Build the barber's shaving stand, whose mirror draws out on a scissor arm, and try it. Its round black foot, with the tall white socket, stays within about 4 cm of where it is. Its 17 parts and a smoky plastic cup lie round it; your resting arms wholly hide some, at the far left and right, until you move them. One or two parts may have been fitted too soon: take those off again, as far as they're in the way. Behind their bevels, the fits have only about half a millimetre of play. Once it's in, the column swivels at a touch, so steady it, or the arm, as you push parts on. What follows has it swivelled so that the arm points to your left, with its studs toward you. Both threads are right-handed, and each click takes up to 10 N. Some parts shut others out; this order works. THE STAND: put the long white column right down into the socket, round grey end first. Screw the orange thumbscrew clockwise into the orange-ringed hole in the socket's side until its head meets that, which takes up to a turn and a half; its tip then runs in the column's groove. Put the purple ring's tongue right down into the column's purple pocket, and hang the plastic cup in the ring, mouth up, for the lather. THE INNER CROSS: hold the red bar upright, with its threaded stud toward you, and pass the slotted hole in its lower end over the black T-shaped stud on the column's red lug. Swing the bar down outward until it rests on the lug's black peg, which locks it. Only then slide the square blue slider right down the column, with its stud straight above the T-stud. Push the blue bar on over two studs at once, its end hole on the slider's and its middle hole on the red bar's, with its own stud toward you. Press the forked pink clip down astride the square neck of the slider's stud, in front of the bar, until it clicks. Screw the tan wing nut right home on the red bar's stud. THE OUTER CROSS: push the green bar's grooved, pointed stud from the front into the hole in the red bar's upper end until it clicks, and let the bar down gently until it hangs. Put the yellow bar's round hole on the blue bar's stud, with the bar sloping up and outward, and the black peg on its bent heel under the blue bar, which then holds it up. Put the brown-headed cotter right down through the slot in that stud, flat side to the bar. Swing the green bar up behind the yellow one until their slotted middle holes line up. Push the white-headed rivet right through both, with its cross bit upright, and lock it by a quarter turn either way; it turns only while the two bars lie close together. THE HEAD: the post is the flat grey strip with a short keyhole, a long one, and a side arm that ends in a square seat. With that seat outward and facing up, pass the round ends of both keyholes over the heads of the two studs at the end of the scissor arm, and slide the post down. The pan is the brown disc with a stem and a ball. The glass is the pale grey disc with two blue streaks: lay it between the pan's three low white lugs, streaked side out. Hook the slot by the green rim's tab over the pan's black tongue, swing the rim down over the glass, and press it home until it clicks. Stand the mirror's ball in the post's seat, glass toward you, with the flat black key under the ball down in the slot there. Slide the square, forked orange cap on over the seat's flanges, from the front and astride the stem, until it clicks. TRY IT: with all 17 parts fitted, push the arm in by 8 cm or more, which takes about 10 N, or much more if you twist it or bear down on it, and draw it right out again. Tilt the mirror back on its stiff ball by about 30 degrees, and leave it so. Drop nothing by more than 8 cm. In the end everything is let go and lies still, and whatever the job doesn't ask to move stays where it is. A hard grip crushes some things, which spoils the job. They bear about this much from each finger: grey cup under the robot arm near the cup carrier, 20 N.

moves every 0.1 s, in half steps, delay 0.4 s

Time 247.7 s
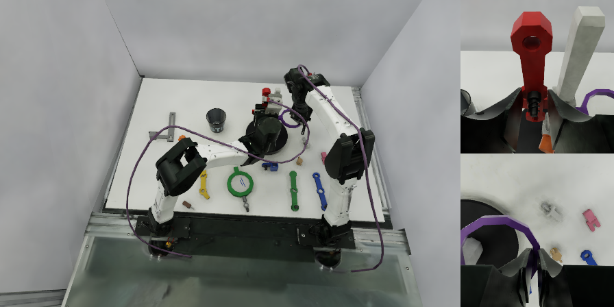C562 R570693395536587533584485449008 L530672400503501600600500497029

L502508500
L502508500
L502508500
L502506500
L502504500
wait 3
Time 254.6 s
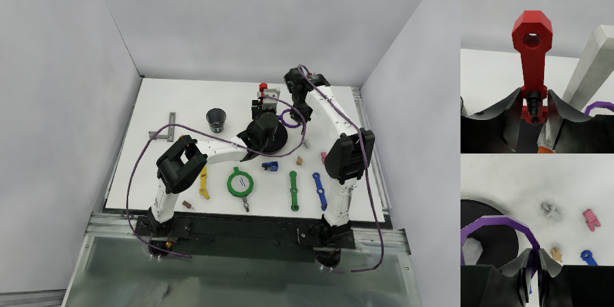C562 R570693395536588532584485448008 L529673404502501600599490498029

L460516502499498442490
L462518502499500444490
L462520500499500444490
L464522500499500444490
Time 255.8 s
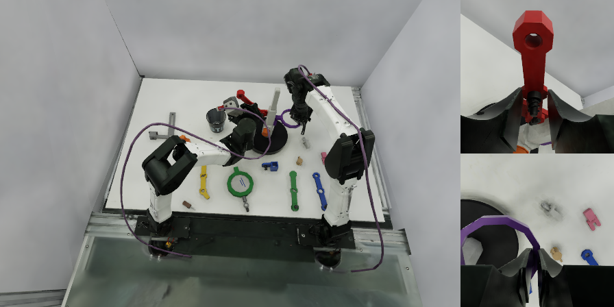C562 R570693395536588532584485448008 L518677404501500600572431499029

L480518499498500470490
L484512499499500478490
L488508499499498486490
L488508499499498490490
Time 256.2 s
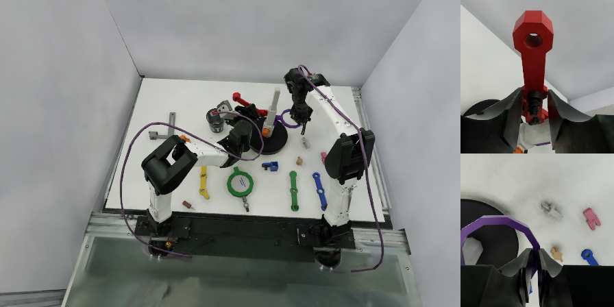C562 R570693395536588532584485448008 L516679405501500600561420500029

L488506499499498490490
L488508499499498490490
L488506499500498492490
L488506499500498492490
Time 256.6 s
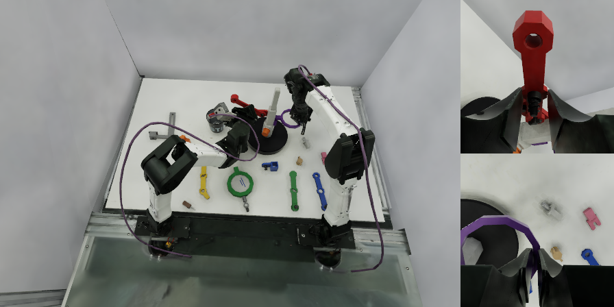C562 R570693395536588532584485448008 L515680405502501600555416500029

L494506500500500496490
L500504500500500500490
L500504500500500500523
L500504500500500500523
L498504500500500498522
L508508494
L519510485498506502500
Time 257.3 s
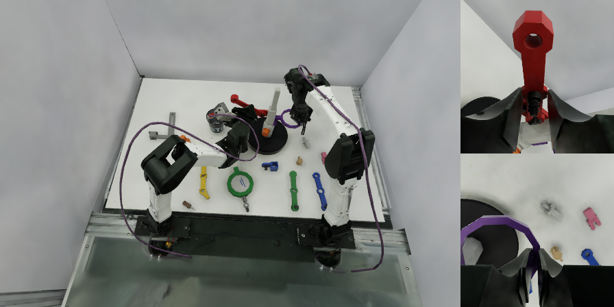C562 R570693395536588532584485448008 L515680405502501600555416500029

L517512487496506502500
L513510489
L511510473
L508510458
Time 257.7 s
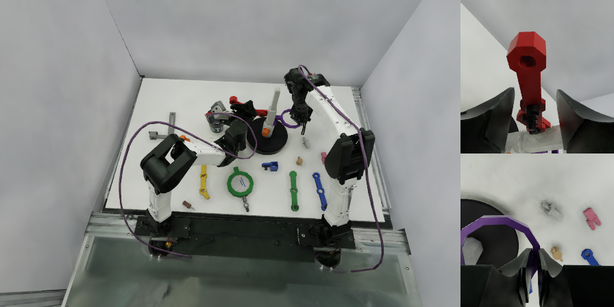C562 R570693395536588532584485448008 L512679407499500600553415500050

R500500500 L498512434496502504500
R500500498500500500492 L483508415494500506500
R500500498498500500522 L450488425491500511500
R500500500498500500522 L421468446487502513500
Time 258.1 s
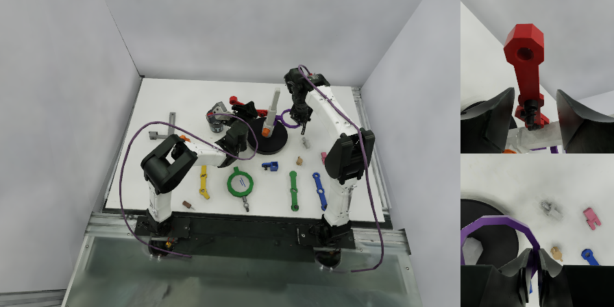C562 R570693395536588532584485448008 L514680405501500600553415499050

R498494496498500500520 L400468466481502519500
R503484488498500494500 L392486472475506527500
R505466480498498492500 L396514472468510534500
R503454476498498492500 L402536465464514540500
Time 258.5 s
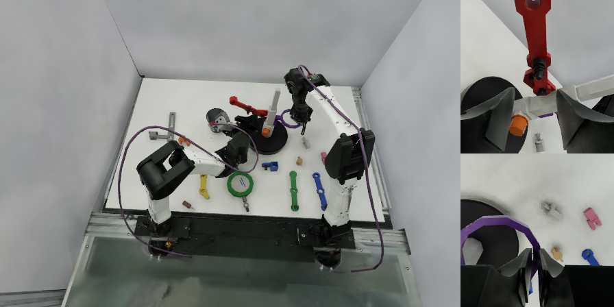C562 R569693396535588532584486447018 L515683394507504600557418500050

R494430462498496492517 L406542463460514542500
R487406453497496490517 L406544459460516544500
R491414452497496490513 L426546466466514540500
R498416432497494488500 L434538468470514536500
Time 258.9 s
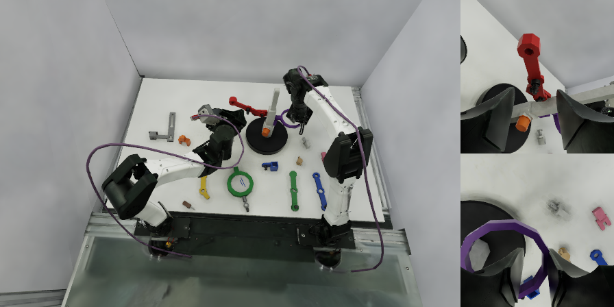C562 R568695396533589532583488446029 L501673391508510599561421503050

R507428413495494486500 L440530469474514534500
R510416399497492484500 L434518470476512531500
R515414409501494486500 L445500477483510523500
R513410407507490486500 L441488477485510523500
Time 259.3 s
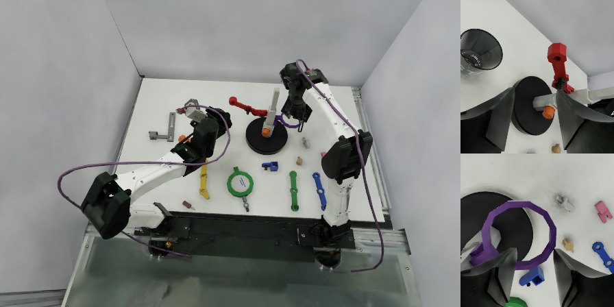C562 R563687395531588535584492447046 L489674387510525596571431510050

R511418405509488483500 L434490474481512525500
R509428403509486479500 L428492472479512527500
R491442408517480479500 L418488467478514531500
R483460413525476479500 L414490463474518534500
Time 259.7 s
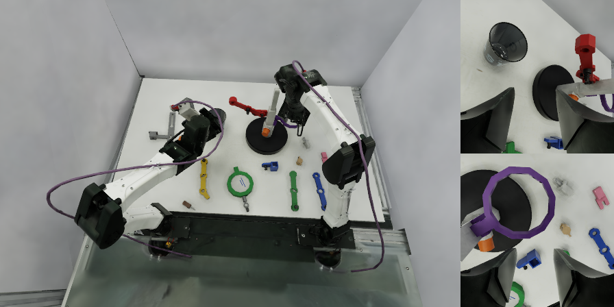C562 R558681387529589536586492450046 L482678384512537592579440514050

R490472430525478481500 L422496462476518531500
R485484451533478484500 L418498459474518532500
R484494469539478488500 L417500455472520534500
R493500476535480488500 L426498458474520532500
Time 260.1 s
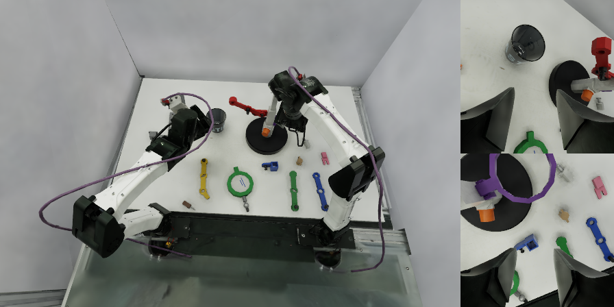C562 R552676375528587542590492457046 L472675382511546588585449516050

R491504478537480490500 L421492456474520532500
R491504484542480494500 L421496454470522534500
R501504486538482492500 L425500456472520530500
R501506486538480492500 L421502456470520532500
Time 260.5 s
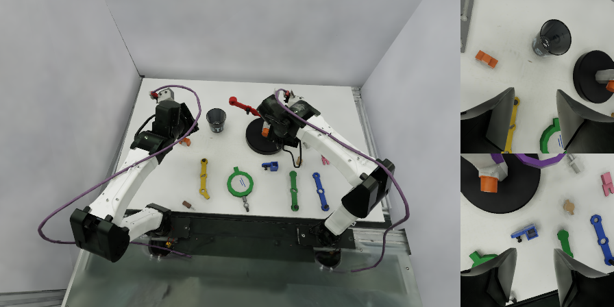C562 R546681364524582552595491470046 L459674379508557581591463518050

R502506492540482494500 L421506452468524532500
R508506494536484492500 L429504456470522530500
R509510489536484494500 L423500456470522530500
R510508493536484496500 L423500454470522530500
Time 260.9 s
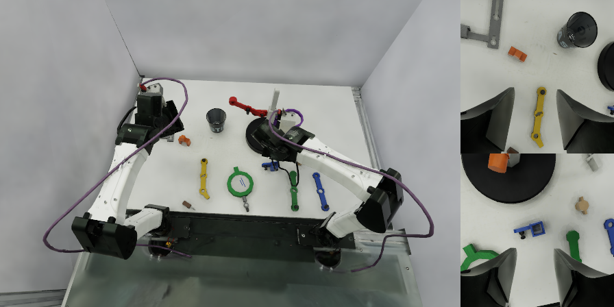C562 R542690359518576563598495479046 L447671375504566575596476516050

R514506495534486494500 L427498456471520528500
R516512495534486496500 L452500465479516519500
R516514499536486498500 L480504471485516511500
R518506501532490496500 L495504478490512507500
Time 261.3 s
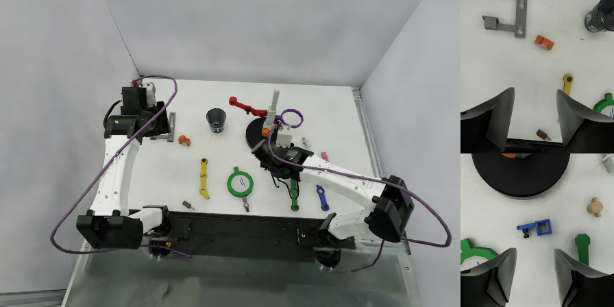C562 R540699354510569571599497488046 L436671372499576565599490512050

R518502505530490496500 L495502484494508504500
R513492513530492498500 L495498488498504502500
R519498509528492496500 L495496490
R518492507524496495500 L496496492
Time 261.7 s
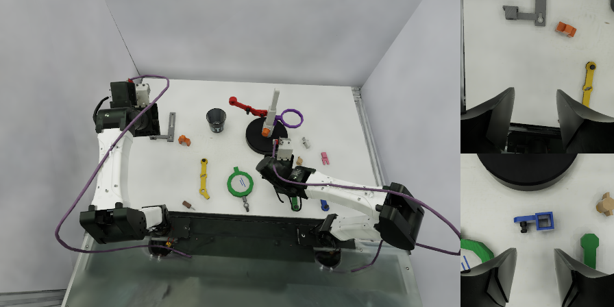C562 R542709350503563577600499497046 L429671368496581558600500507050

R513484511524496495500 L498496494
R511482513522498495500 L500496496
R515484513520500493500 L500496498
R517486511520500493500 L500496498
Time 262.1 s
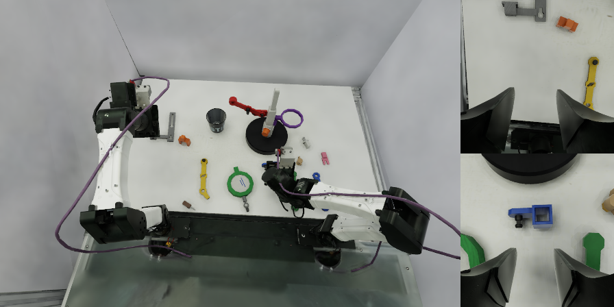C562 R543715349497558581600502502046 L429671367496582557600501505050

R517484511518500491500 L500496500
R519488511518500491500
R517486511516500491500
R517482511516502491500
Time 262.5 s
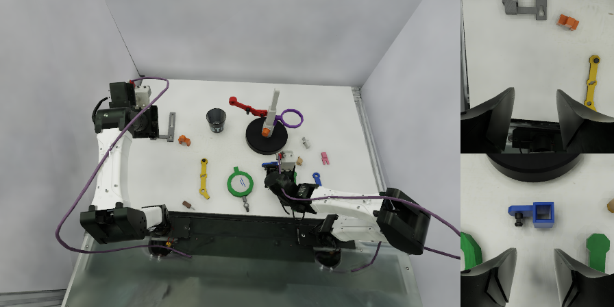C562 R543717349494555583600504505046 L428671367497583556600501505050

R515480511513502489500
R515476511511504489500
R517478511511504489500
R519480509509504487500
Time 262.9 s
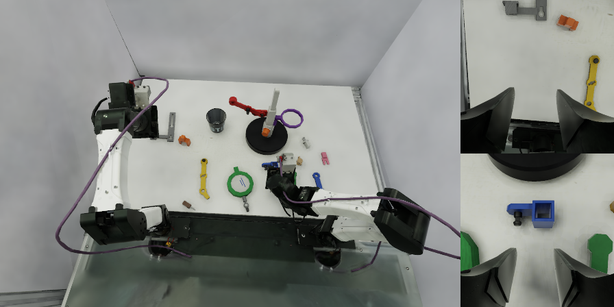C562 R544719348491552585600504507046 L428671366497582557600501505050

R519480509509504487500
R516482507509504489500
R514484505508504492500
R510490503504502494500
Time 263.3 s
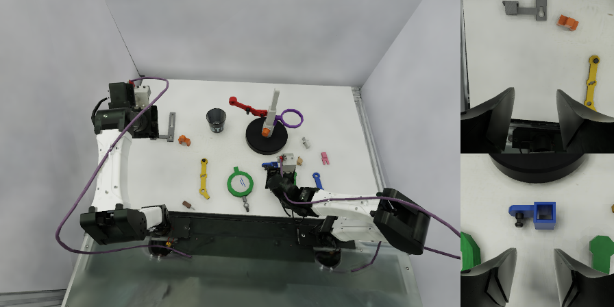C562 R543719349491551586600505508046 L428671366497582557600501505050

R506496502
hold
hold
hold
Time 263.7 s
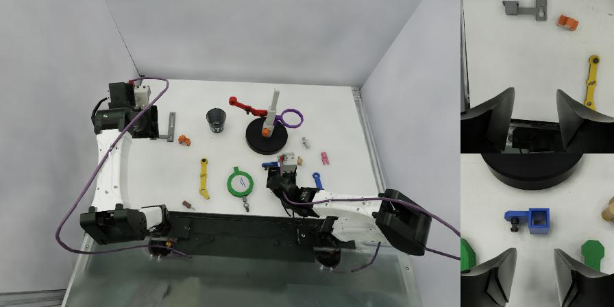C562 R545717350494548588600501507046 L428671366497582557600501505050

R496498500
R494498500
R494496500
R494496502
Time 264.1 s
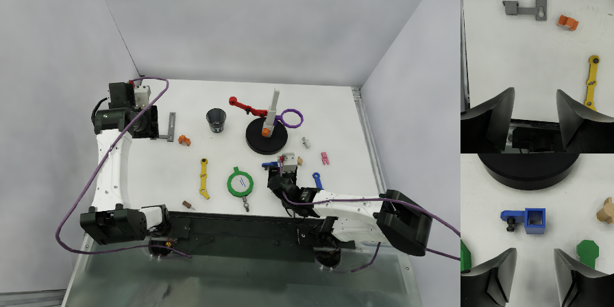C562 R546717350495548588600498507046 L428671366497582557600501505050

R494496502
R494496502
R494496500
R494498500
R496498500
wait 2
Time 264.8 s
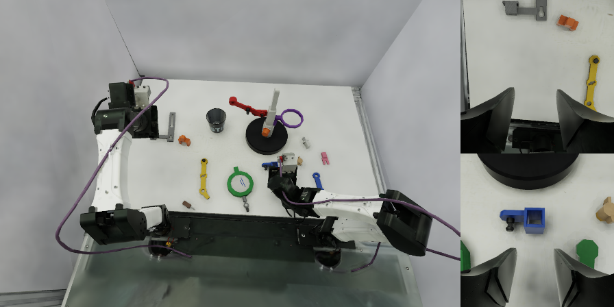C562 R546717350495548588600498507046 L428671367497582557600501505050

R495510518
R494518532
R492522540
R492520540
R486510537504496504500
R486504533506496504500
R487502527504496504500
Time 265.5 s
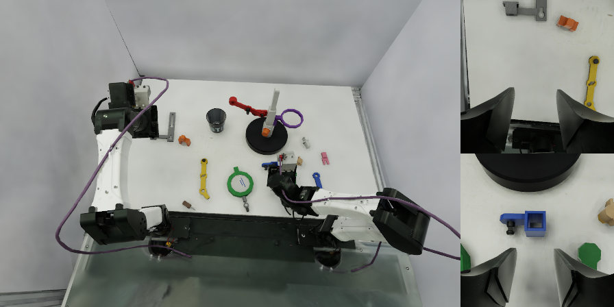C562 R546717351495548588600499506046 L428671367497582557600501505050

R489502525504496502500
R491502525
R493506524
R493508522
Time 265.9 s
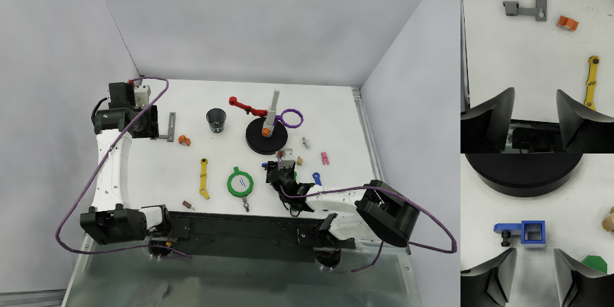C562 R546721356496549587600499505046 L428671367497582557600501505050

R493504518
R493500514
R495498510
R496498508
